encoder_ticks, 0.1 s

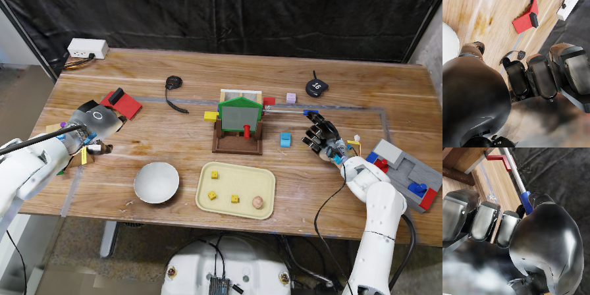R joints -55 -2 21 -102 49 -51 -10, 632 -232 135, 80 52 29, -34 1 94, 13, tips 7 -146 239, 6 -168 240, 13 -139 144, 30 -147 140, 45 -146 122. L joints 81 45 -31 -140 51 -22 -52, 453 317 239, 29 21 -93, 95 -19 26, 35, tips -41 136 239, -41 180 239, -17 145 149, 0 151 138, 18 158 128. Camera 38 19 900, 52 2 -86, 4 -100 0
1425,2029,2289,893,2604,1470,1930,13,7,-146,239,6,-168,240,13,-139,144,30,-147,140,45,-146,122,2973,2561,1697,457,2628,1800,1459,35,-41,136,239,-41,180,239,-17,145,149,0,151,138,18,158,128

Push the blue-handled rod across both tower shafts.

1422,2036,2281,886,2602,1473,1925,0,7,-146,239,6,-168,240,13,-139,144,30,-147,139,45,-146,122,2973,2561,1697,457,2628,1800,1459,38,-41,137,239,-41,180,239,-17,145,149,0,151,138,18,158,128
